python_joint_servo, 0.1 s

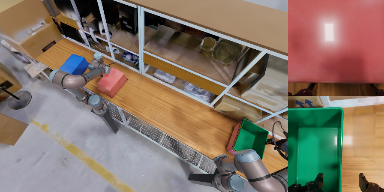R joints 47 -98 109 -100 -85 141, 412 -872 245, 3 8 -100, -5 -100 -8, 68. L joints 97 -98 129 -121 -91 -80, 358 879 120, 0 0 -100, -100 3 0, 88. Camera -303 -58 1479, 41 25 -88, 51 -86 0
right.servo_j([0.821, -1.714, 1.908, -1.747, -1.489, 2.457])
right.gripper.move(0.068)
left.servo_j([1.699, -1.707, 2.248, -2.109, -1.582, -1.404])
left.gripper.move(0.088)

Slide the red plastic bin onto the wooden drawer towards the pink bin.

right.gripper.move(0.069)
left.servo_j([1.632, -1.740, 2.275, -2.104, -1.581, -1.477])
